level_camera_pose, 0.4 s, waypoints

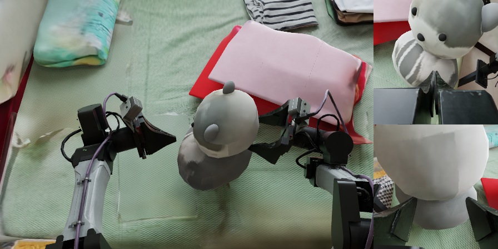R 95 739 365, -95 -9 30, 29 11 95, 87. L -126 702 345, 95 12 30, 32 -40 -86, 0. Camera 960, -10 87 47, 99 12 0
R524685341405491530529511595087 L469675336595512530532460414000

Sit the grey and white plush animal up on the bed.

R524686341404492529527515595087 L467678339592517535539461416000
